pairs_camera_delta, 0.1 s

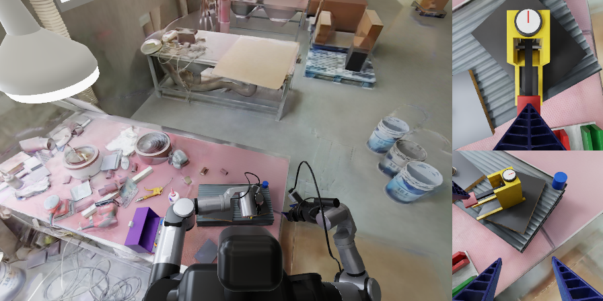R 309 299 1057, -42 12 90, 79 -45 42, 62. L 128 317 1125, 17 34 93, 89 36 -30, 0. Camera 1234, 2 -66 -75

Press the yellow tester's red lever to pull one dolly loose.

R: position x=+0 y=+0 z=+0 grip=+1 | L: position x=+2 y=-13 z=-8 rotation rx=+0.2 ry=+0.0 rz=-0.1
